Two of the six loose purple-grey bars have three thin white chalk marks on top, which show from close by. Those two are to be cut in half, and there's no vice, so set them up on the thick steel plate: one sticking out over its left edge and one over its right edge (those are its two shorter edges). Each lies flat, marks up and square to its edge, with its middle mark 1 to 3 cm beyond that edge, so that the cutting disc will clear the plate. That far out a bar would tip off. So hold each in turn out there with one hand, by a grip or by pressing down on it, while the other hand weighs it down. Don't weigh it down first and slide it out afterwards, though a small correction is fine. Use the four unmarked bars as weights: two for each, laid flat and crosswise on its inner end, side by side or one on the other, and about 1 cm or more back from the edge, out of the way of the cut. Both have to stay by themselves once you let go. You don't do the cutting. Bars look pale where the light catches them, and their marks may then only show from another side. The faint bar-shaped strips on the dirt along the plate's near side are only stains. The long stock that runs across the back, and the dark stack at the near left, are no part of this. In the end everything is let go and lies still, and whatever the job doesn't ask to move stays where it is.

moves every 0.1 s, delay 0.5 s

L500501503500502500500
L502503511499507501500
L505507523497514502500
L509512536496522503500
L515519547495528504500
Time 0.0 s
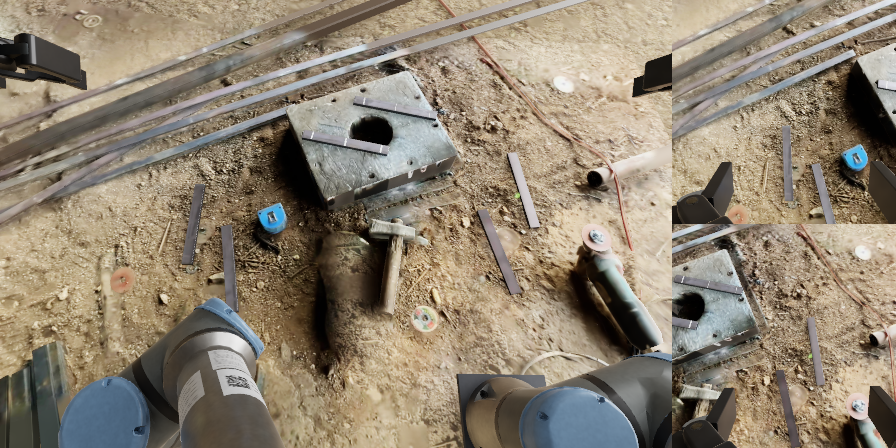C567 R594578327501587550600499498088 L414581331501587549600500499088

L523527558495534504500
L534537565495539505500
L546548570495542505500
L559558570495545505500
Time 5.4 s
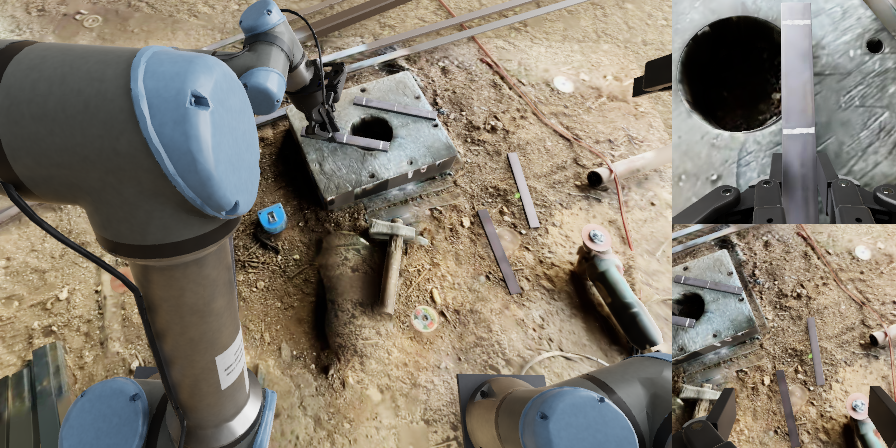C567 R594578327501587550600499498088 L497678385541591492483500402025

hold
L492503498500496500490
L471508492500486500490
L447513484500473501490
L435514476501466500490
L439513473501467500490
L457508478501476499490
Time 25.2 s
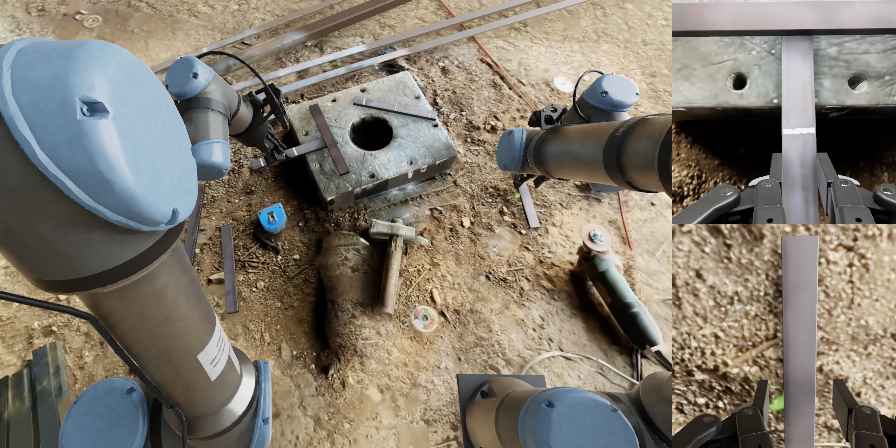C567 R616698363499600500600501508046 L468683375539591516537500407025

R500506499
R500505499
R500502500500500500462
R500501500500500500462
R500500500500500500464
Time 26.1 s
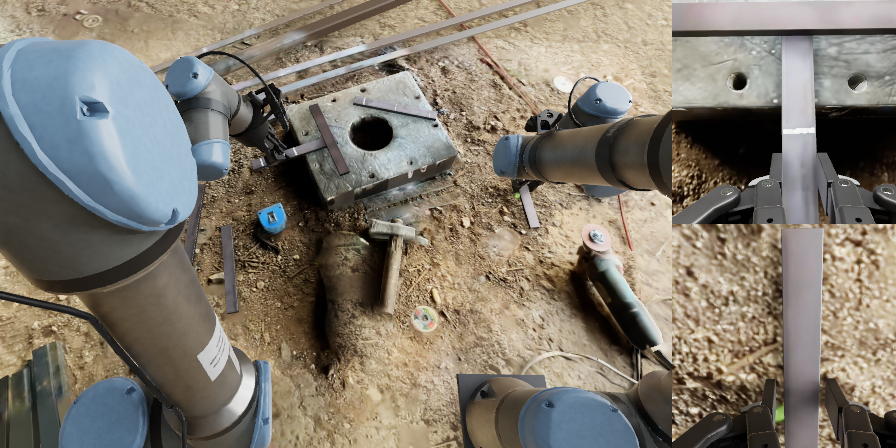C567 R616702363499600500600501508025 L468683375539591516537500407025

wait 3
R500493500
R500486500
R500463500
R501445502
R495442504500496500490
R488454504500492500490
R480462505500488500490
R477461506501488500490
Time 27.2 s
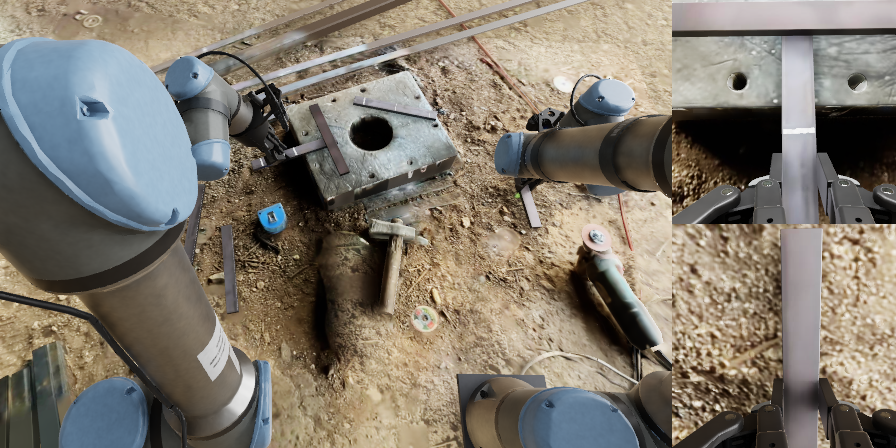C567 R616699362499600499600501508025 L468683375539591516537500407025

R474461507501488500490
R473462506501489500490
R471462507501489500490
R470461507500489500490
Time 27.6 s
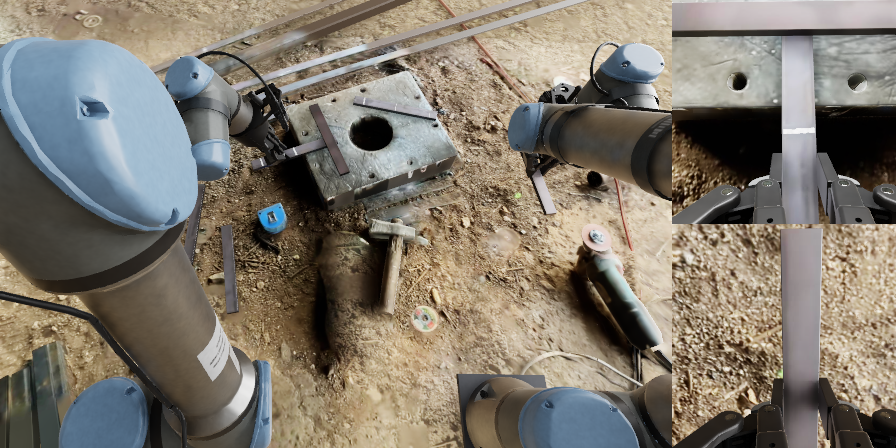C567 R614681363499600499599501514025 L468683375539591516537500407025

R480474505500493500490
R491488503500497500490
hold
hold
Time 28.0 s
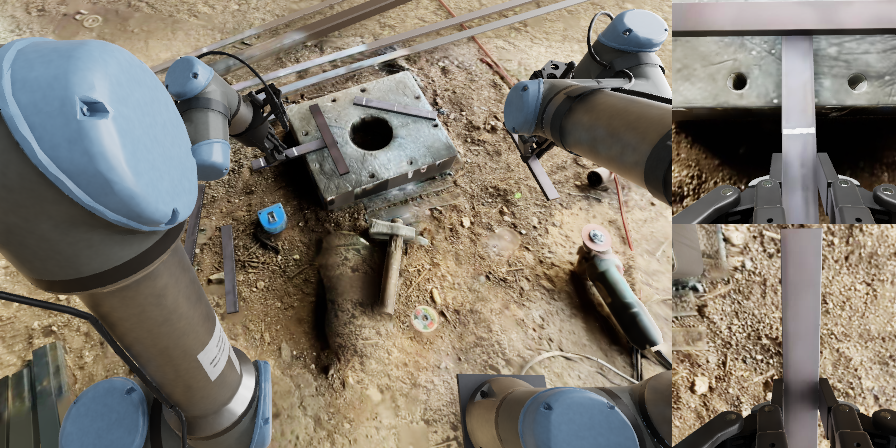C567 R605668365499600499596501528025 L468683375539591516537500407025

R488500508
R456504527
R409511548
R363518559
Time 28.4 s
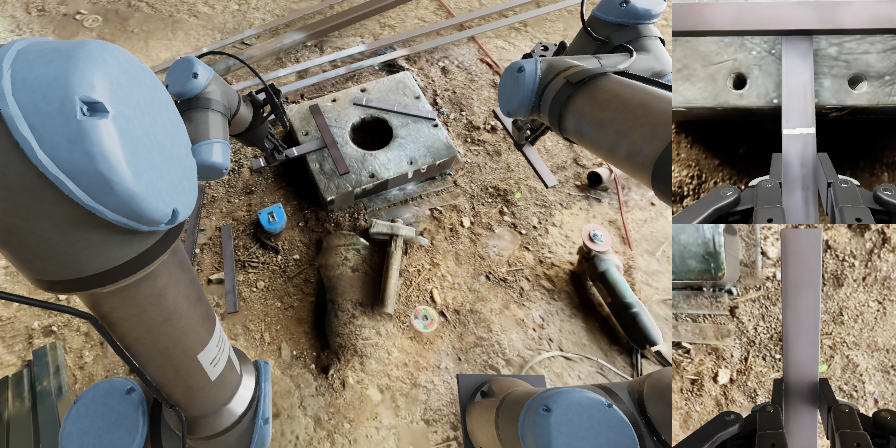C567 R598660366500600499593501536025 L468683375539591516537500407025

R400514538
R384518529
R363524518
R377520516
R391521501
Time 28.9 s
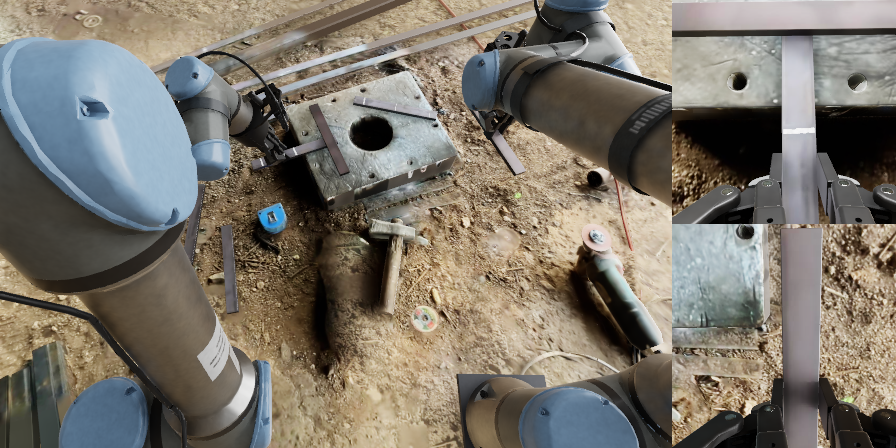C567 R577662378500600499593501536025 L468683375539591516537500407025

R401521493
R397521490
R455510493
R489502499
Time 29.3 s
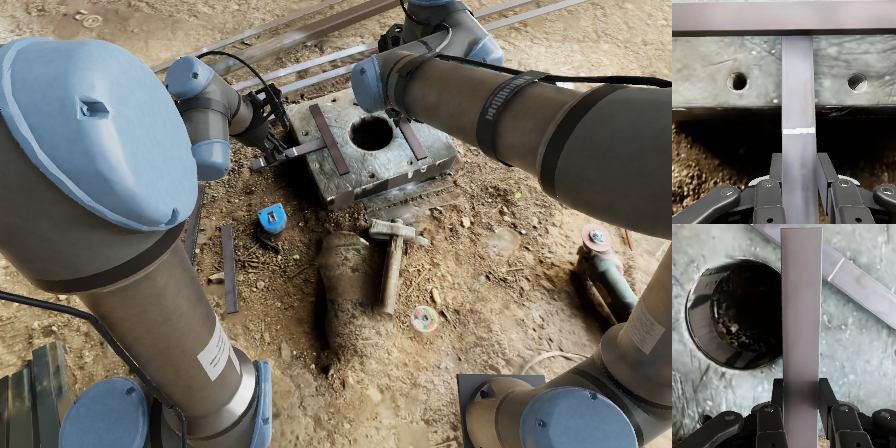C567 R530670389500600499593501536025 L468683375539591516537500407025

hold
hold
hold
hold
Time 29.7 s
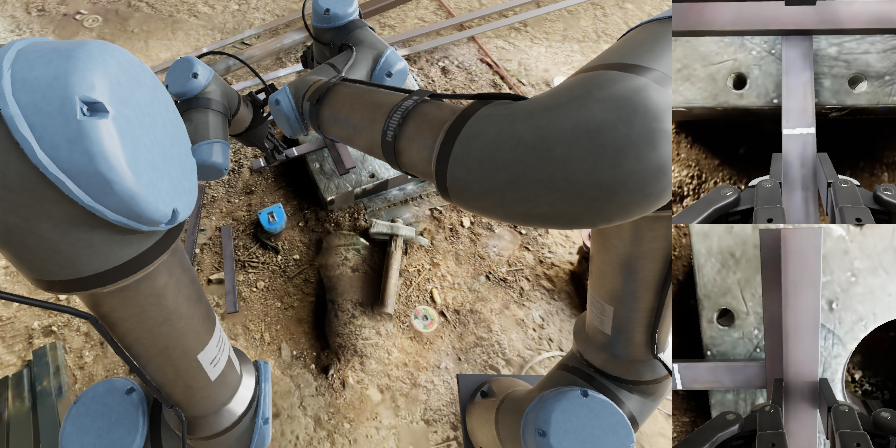C567 R497677387500600499593501536025 L468683375539591516537500407025

R500500500
R499501500
R499502500
R498503499
R498502499
R498502498
R499503499
R500504499
R500503499
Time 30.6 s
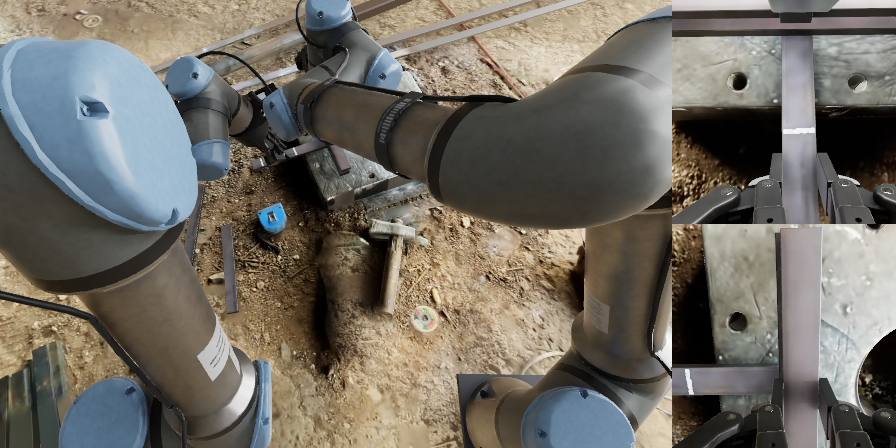C567 R495678387500600499593501536025 L468683375539591516537500407025

R500502499
R500502499
R500502499
R500503499
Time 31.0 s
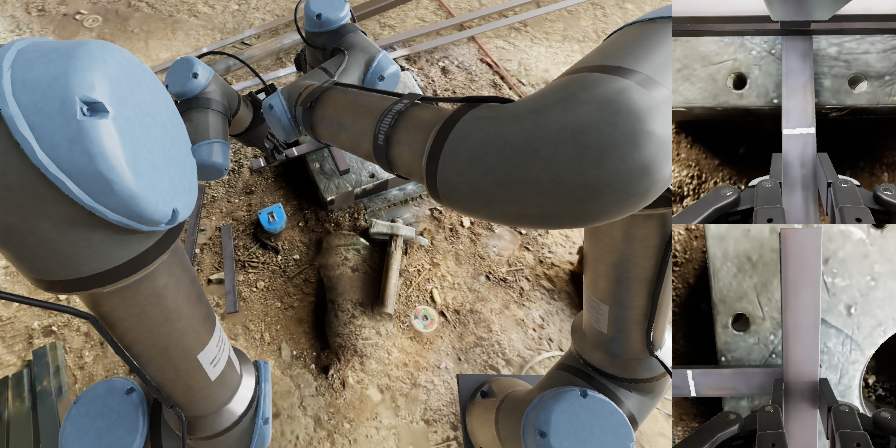C567 R494678387500600499593501536025 L468683375539591516537500407025

R500503499
R500504499
R500503499
R500503499
R500500500
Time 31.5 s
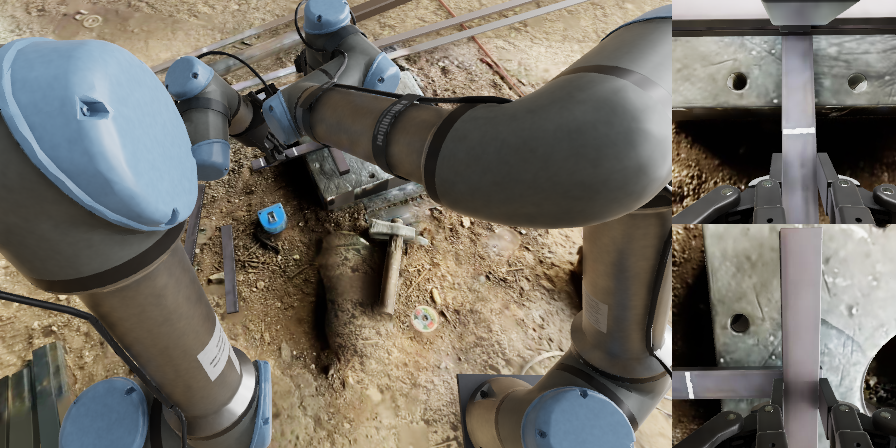C567 R494679387500600499593501536025 L468683375539591516537500407025

hold
hold
hold
hold
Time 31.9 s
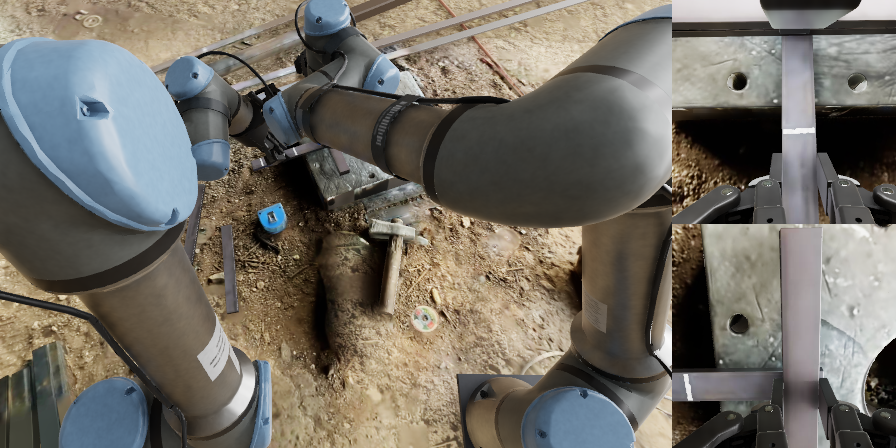C567 R494680387499600499593501536025 L468683375539591516537500407025

R500500500500500500521
R500500500500500500521
R500500500500500500521
R500499500500500500513
R500493500
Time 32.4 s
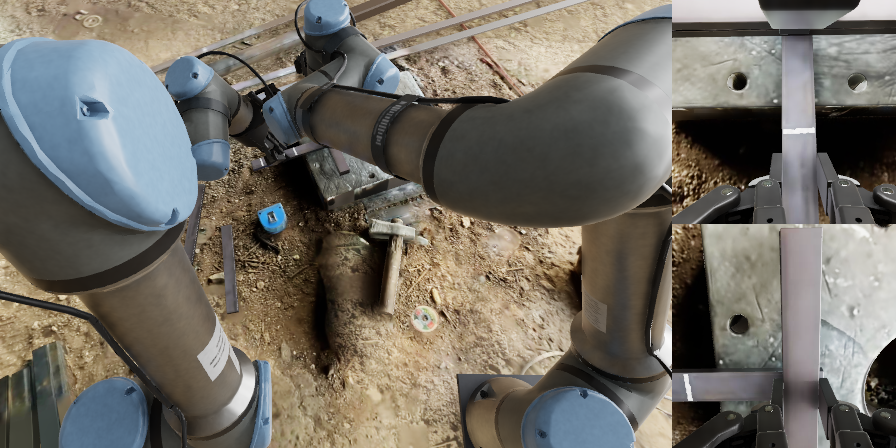C567 R494680387500600499593501536025 L468683375539591516537500407025

R500486500
R507476503503493501500
R515469507505485502500
R514478506504487502500
